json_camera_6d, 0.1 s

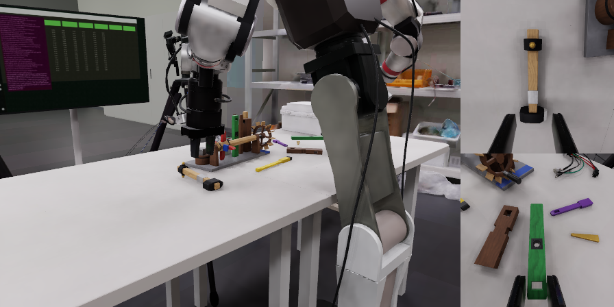R 367 -70 1401, -71 68 17, 1 -23 97, 22. L -73 -4 972, -6 96 29, 72 -16 68, 39. Camera 316, 0 -97 -24
{"right": {"position": [0.367, -0.070, 1.401], "rotation": [-0.702, -0.694, -0.156, 0.010, -0.228, 0.974], "gripper": 0.022}, "left": {"position": [-0.073, -0.004, 0.972], "rotation": [-0.690, -0.250, 0.679, 0.721, -0.155, 0.676], "gripper": 0.039}}

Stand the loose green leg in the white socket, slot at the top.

{"right": {"position": [0.369, -0.076, 1.399], "rotation": [-0.705, -0.691, -0.160, 0.007, -0.232, 0.973], "gripper": 0.010}, "left": {"position": [-0.073, -0.004, 0.972], "rotation": [-0.690, -0.252, 0.679, 0.721, -0.156, 0.675], "gripper": 0.040}}
